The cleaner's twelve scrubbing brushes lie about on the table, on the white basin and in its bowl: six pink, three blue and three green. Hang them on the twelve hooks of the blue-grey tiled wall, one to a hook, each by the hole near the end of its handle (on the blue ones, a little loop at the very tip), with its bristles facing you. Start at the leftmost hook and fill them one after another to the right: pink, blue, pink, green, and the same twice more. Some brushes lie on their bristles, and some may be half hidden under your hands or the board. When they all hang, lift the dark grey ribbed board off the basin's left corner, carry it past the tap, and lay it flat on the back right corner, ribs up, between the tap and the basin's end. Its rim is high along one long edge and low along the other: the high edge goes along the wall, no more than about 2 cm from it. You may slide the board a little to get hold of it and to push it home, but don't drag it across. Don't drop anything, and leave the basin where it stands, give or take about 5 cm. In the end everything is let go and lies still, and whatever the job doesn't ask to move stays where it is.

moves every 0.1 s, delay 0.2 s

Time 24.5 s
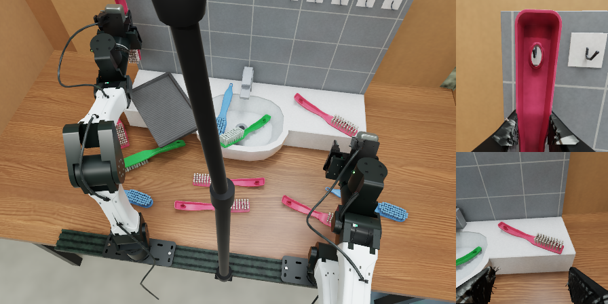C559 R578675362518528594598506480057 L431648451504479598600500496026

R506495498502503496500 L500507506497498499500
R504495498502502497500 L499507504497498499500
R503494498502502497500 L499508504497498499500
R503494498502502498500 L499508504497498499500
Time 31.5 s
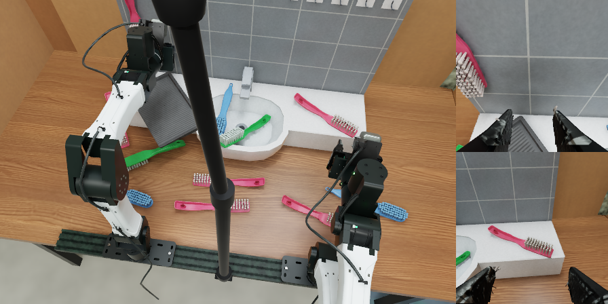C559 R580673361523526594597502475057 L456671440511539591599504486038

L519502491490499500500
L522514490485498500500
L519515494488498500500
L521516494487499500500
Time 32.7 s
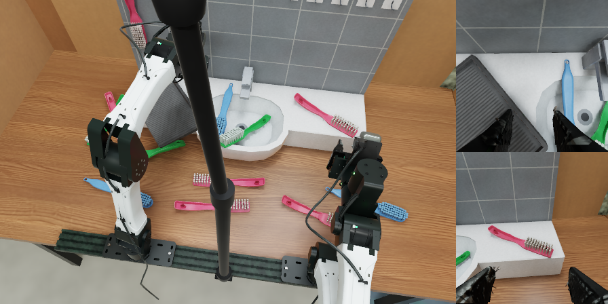C559 R580673361523526594597502475057 L479682425512580559598500479038

L526519495487499499500
L528521491483499499500
L525518493486499498500
L524527499489500498500
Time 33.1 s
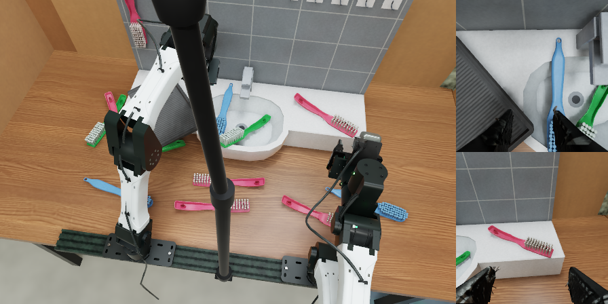C559 R580673361523526594597502475057 L485686421509590543598500479038

L519531502490499499500
L517533502490499500500
L516532501490500500500
L511522500493499499500
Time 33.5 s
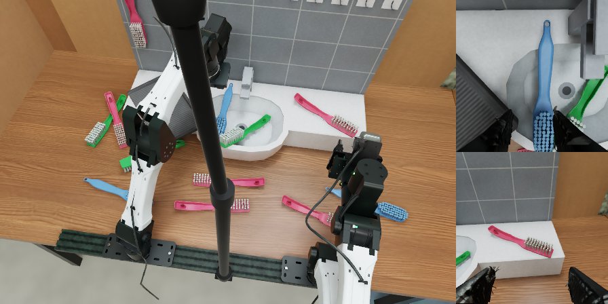C559 R580673361523526594597502475057 L492693420509594532598498478038

L508517502496499499500
L506515502497499499500
L506517503497499499500
L506519504
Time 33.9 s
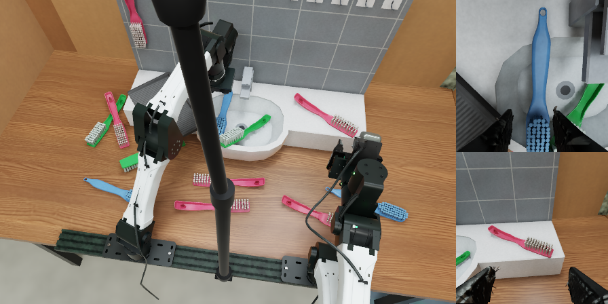C559 R580673361523526594597502475057 L495699420508596526598497478038

L506519504497500500500
L505520502496500501500
L505522502496500501500
L505519502497500500500
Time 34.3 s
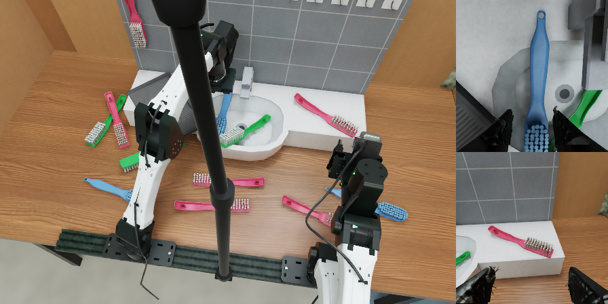C559 R580673361523526594597502475057 L496701421509596526598497479038

L504513501
L503512499
L502513498497499500500
L502513498497499500500
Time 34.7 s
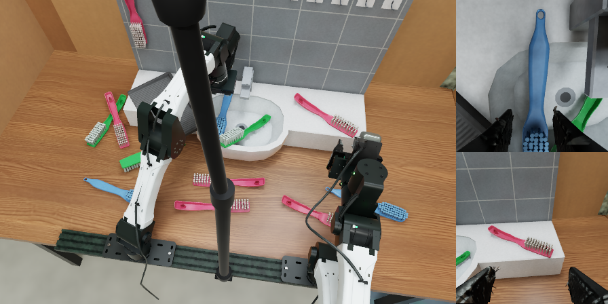C559 R580673361523526594597502475057 L496703422508596525598497478038

L501512498497499500500
L502512498497500500500
L501509498
L501507499
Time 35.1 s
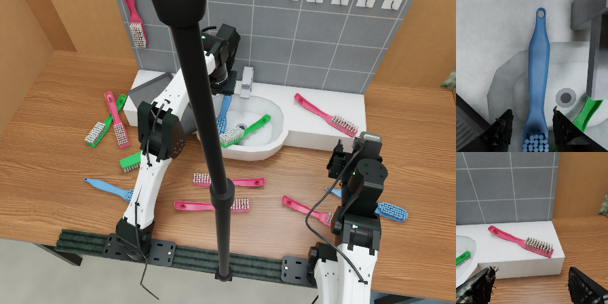C559 R580673361523526594597502475057 L497705422508597524598497479038

L501505499
L501502500
hold
hold
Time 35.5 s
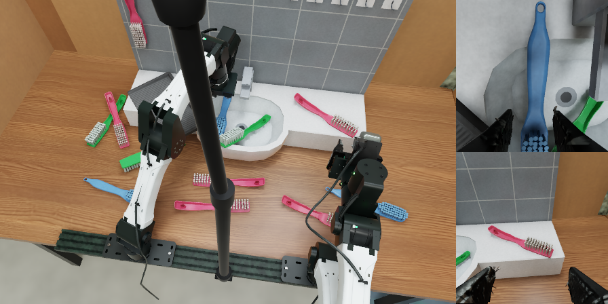C559 R580673361523526594597502475057 L497706422509597523598496479038

hold
hold
hold
hold
L502506503
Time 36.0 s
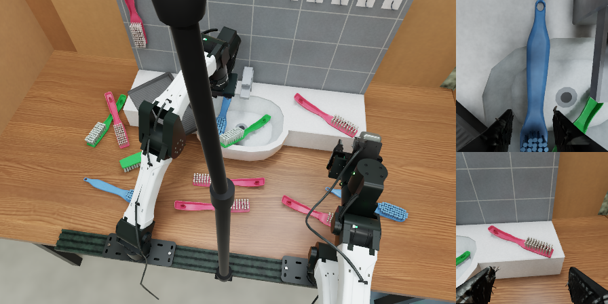C559 R580673361523526594597502475057 L497707422508597522598497479038

L504512505502500500500
L504517505502500500500
L501516500
L500509500
L499505501502500501500
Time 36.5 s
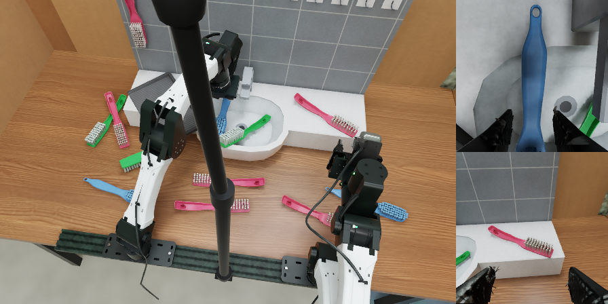C559 R580673361523526594597502475057 L499712423509597524598496478038

L499507501
L498506499
L499503501
L498504501
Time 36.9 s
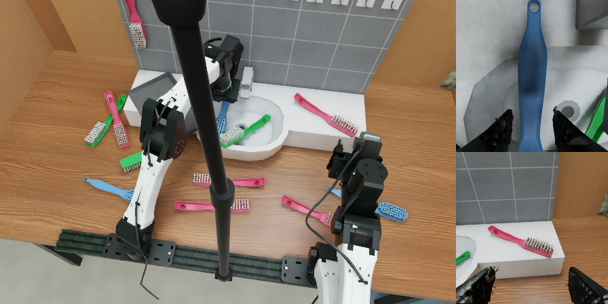C559 R580673361523526594597502475057 L500715424509597524597496478038

L498502500
L497501499
L497500499
L497498500
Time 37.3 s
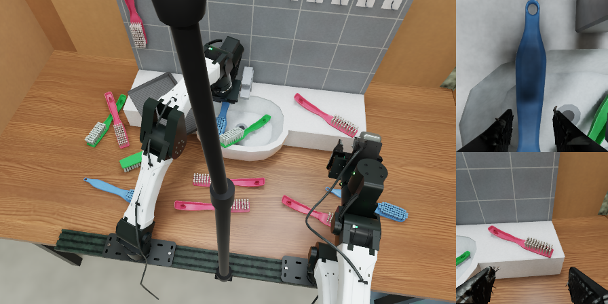C559 R580673361523526594597502475057 L500717425510597524597496478038

L497498500
L497498500
L497498500
L498497500
L498495501
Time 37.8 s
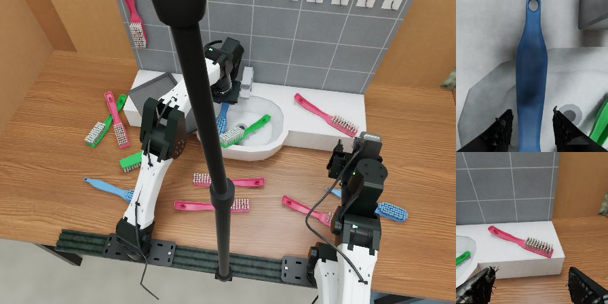C559 R580673361523526594597502475057 L500718424509597524597496478038

L498495501
L499495500
L499495500
L500494500
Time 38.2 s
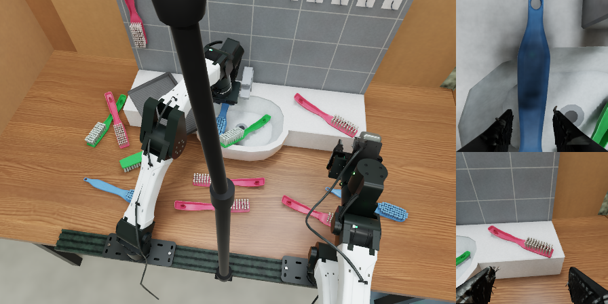C559 R580673361523526594597502475057 L499718424508597524598497478038

L500493500
L500493500
L500494500
L500497500
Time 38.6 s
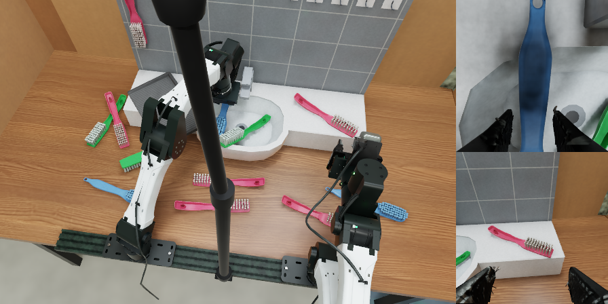C559 R580673361523526594597502475057 L499718424508597524598497478038

hold
hold
hold
hold
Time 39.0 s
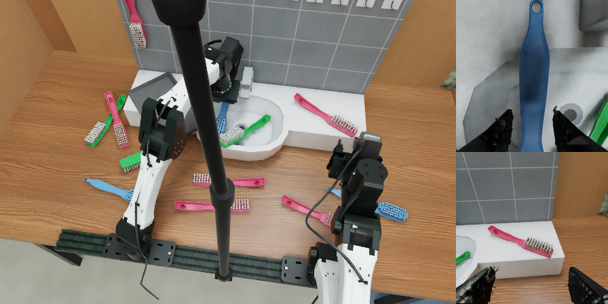C559 R580673361523526594597502475057 L499716424509596525598497478038

hold
L501506502
L501510503
L501513503
L499514501
L499514501
L499515501
L499517502
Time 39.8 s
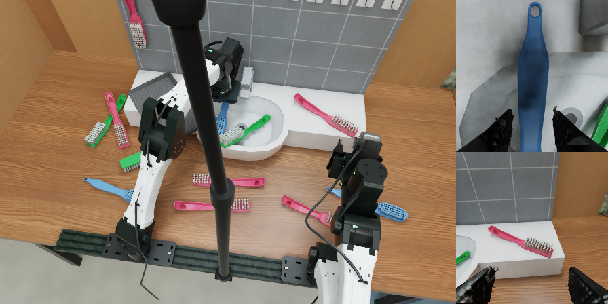C559 R580673361523526594597502475057 L500718425509596526598496478038

L499518502
L499516502
L498515501
L498515500497500501500
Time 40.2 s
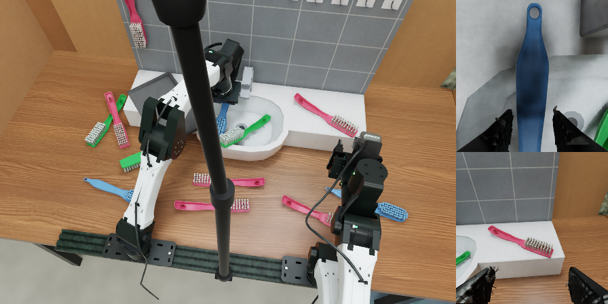C559 R580673361523526594597502475057 L500719426510596527598496478038

L498515500497500501495
L498515500497500501495
L498515500497500501492
L499514499497501501492
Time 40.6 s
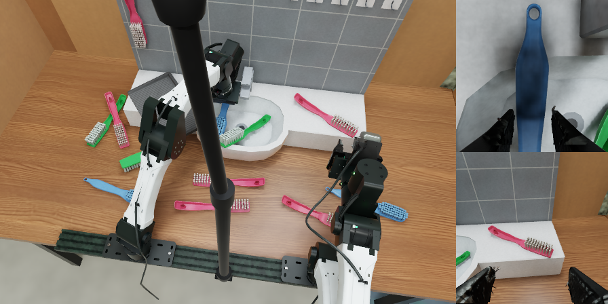C559 R580673361523526594597502475057 L500719426510596527598496478034

L500513499497501501492
L500512499497501501492
L500512499497500500492
L501512499497500500492
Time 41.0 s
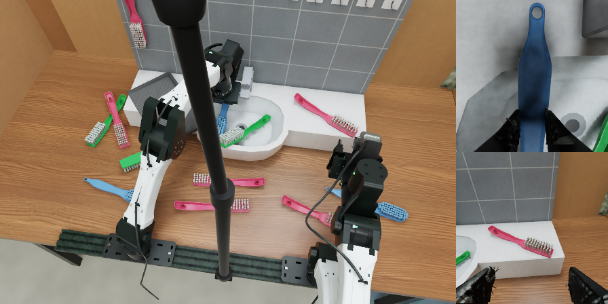C559 R580673361523526594597502475057 L500719426509596527597497478023

L501512498497500500495
L500512499497500500495
L500512498497500500506
L501512498
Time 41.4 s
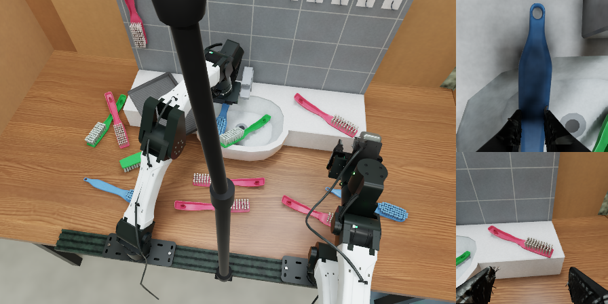C559 R580673361523526594597502475057 L500719426509596528597497478022

L500512498
L500512498
L500512498
L500512498
L500512498
L500512498
L500510498497500500516
L500508497497500500516
L500507497497500500509
L500500498
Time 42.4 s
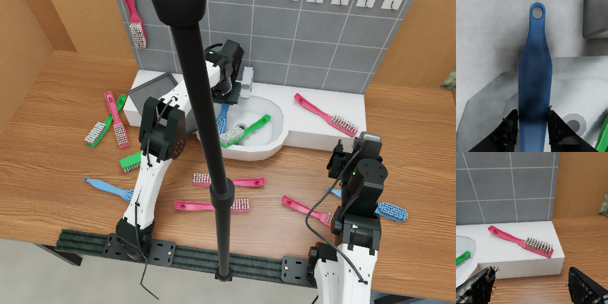C559 R580673361523526594597502475057 L500721426509596527597497478033

L501497498
L501496499
L499482494
L497467491
L498452492503500498500
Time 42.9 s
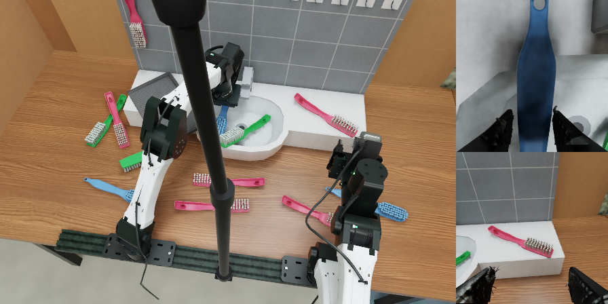C559 R580673361523526594597502475057 L499723425508597524597498478037

L501439496506500496500
L501449498506500496500
L503458504508500495500
L503471502506500496500
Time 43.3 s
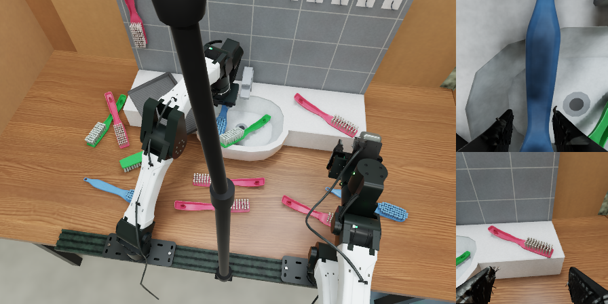C559 R580673361523526594597502475057 L497716421505598519598499478037

L502474501505500497500
L502474501506500497500
L503474502506500497500
L502477501505500497500
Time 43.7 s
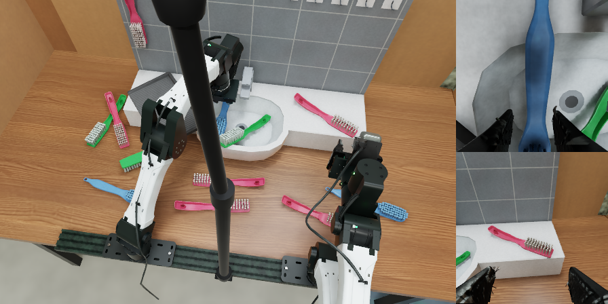C559 R580673361523526594597502475057 L498713421506598520598499478037

L501481502504500498500
L500489500
L500497500
hold
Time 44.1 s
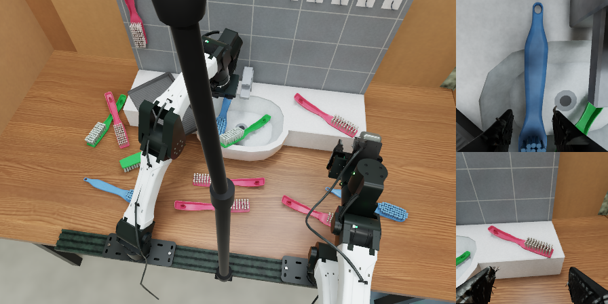C559 R580673361523526594597502475057 L498707422509596525597497478037

L500502499
L499502499
L499502500
L500502500
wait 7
L500502500
L500502500
L500502500
L501511502501500501500
L503518503501500502500
L502523501501500504500
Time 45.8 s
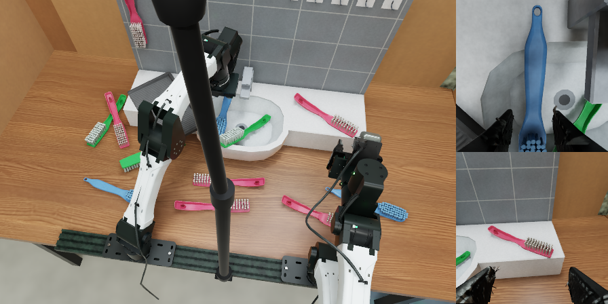C559 R580673361523526594597502475057 L498707422509596526597497478037

L501518499501500504500
L500515499501500504500
L499511501501499503500
L498511501
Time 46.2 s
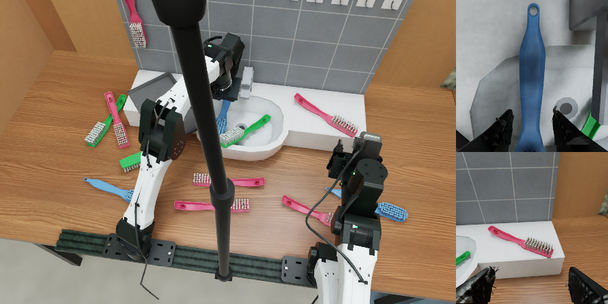C559 R580673361523526594597502475057 L500712423508596526597498477037

L498513501
L498515500
L498514500
L498513500
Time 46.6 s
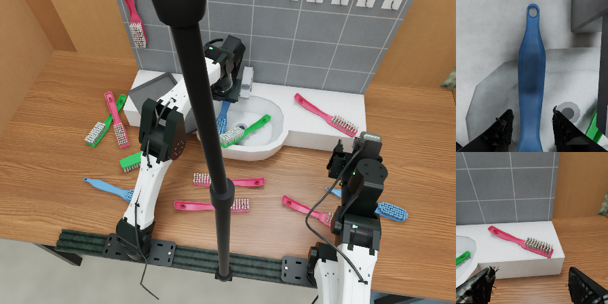C559 R580673361523526594597502475057 L500714424508596527597498477037

L497511499499499503500
L497510499499499503500
L497510499
L497510499
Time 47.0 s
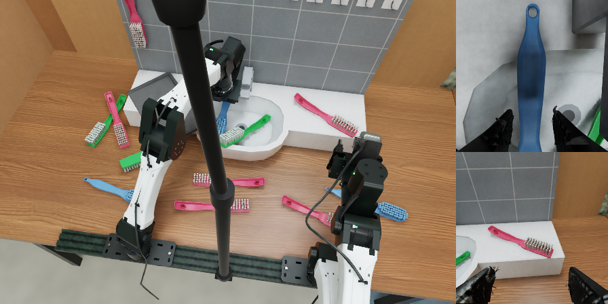C559 R580673361523526594597502475057 L500715425508596528597498477037

L498510499
L498510499
L499508499
L500507499
L500506500
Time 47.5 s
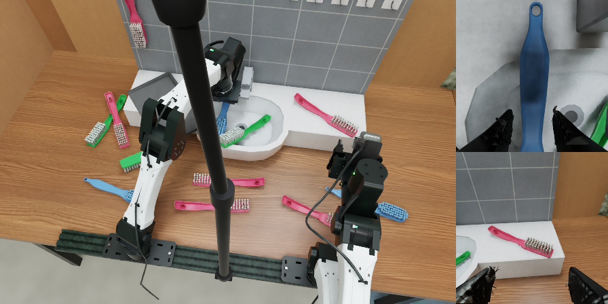C559 R580673361523526594597502475057 L499716425506596528597500477037

L500505500
L500504500
L500502500
hold
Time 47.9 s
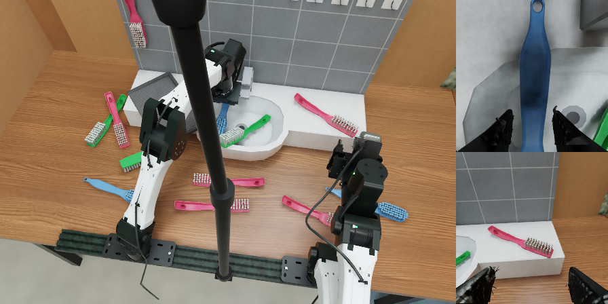C559 R580673361523526594597502475057 L499717424505596527597501478037

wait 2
L501505501
L501509502
L500511502
L500508501
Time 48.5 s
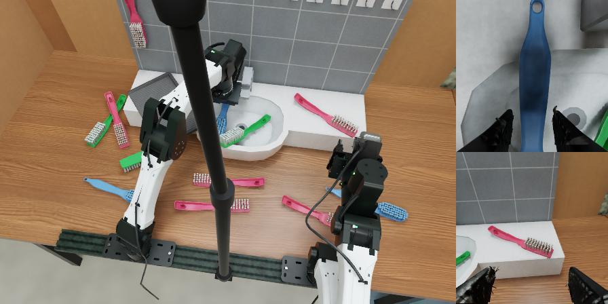C559 R580673361523526594597502475057 L500718425506596528598501478037

L500506501
L500506502
L500507502
L499509502
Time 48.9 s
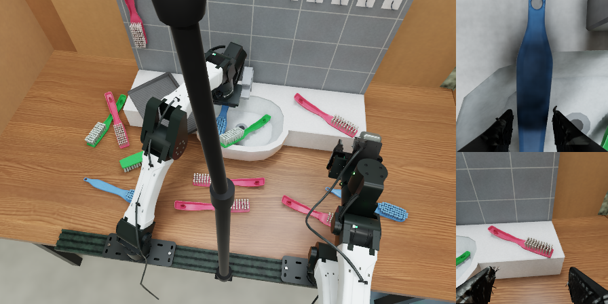C559 R580673361523526594597502475057 L500721425505596527598501478037

L499507501
L498504501
hold
L499500501500500500495
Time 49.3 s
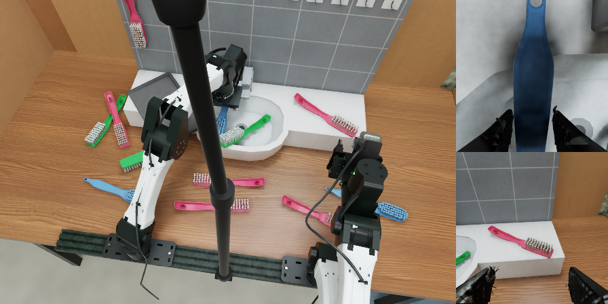C559 R580673361523526594597502475057 L500723426505596527597501478037

L499500501500500500495
L499500501500500500492
L499499501501500500492
L499499501501501500492
